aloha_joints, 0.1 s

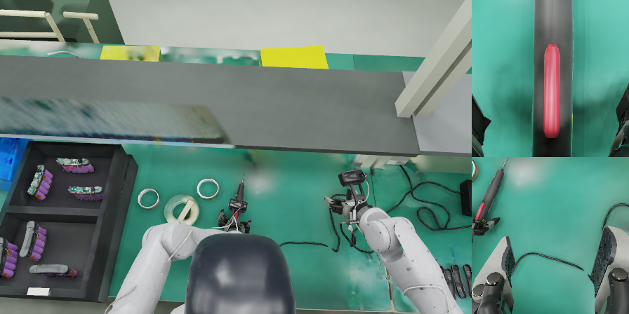R joints -84 -8 95 -121 2 15 48, 455 -311 353, 66 31 -69, 28 -95 -17, 71. L joints 8 -100 54 -65 -73 44 31, 477 13 23, 71 4 -71, -12 -98 -18, 113. Camera 42 -7 1376, 47 2 -88, 5 -100 0
[0.143, -1.752, 0.948, -1.139, -1.268, 0.765, 0.549, 0.94, -1.458, -0.137, 1.657, -2.105, 0.032, 0.257, 0.846, 0.59]

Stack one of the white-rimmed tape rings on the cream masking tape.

[0.099, -1.733, 0.928, -1.202, -1.284, 0.786, 0.565, 0.94, -1.458, -0.137, 1.657, -2.105, 0.032, 0.257, 0.846, 0.60]
